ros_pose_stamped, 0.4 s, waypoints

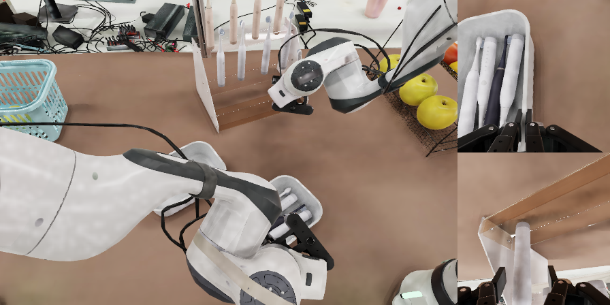R 671 -303 100, 73 -13 -68, 18 98 2, 54. L 114 -194 62, 45 -22 -87, -78 -56 -26, 8. Camera -111 -69 769, 59 -1 -80, -2 -100 0
right_pose: {position: {x: 0.6713, y: -0.3035, z: 0.1000}, orientation: {x: 0.088, y: 0.911, z: -0.030, w: 0.402}}
right_gripper: {position: 0.0538}
left_pose: {position: {x: 0.1135, y: -0.1941, z: 0.0621}, orientation: {x: -0.846, y: 0.467, z: -0.257, w: 0.014}}
left_gripper: {position: 0.0078}

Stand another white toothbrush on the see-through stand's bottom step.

right_pose: {position: {x: 0.5844, y: -0.2970, z: 0.1372}, orientation: {x: 0.142, y: 0.934, z: -0.007, w: 0.329}}
right_gripper: {position: 0.0540}
left_pose: {position: {x: 0.1137, y: -0.1943, z: 0.0622}, orientation: {x: -0.846, y: 0.467, z: -0.257, w: 0.015}}
left_gripper: {position: 0.0000}
